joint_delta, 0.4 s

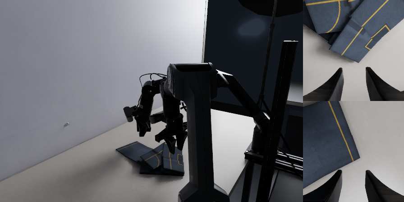R joints 27 135 -113 -9 61 -25, 478 -92 64, 25 -3 -97, 79 -57 22, 32. L joints -48 111 -80 -5 62 -29, 230 12 107, -4 -8 -100, -30 -95 8, 31. Camera -127 648 513, 56 -77 -30, -81 -59 0

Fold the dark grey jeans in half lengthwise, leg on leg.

R491354673527448607503 L534491504460502687501
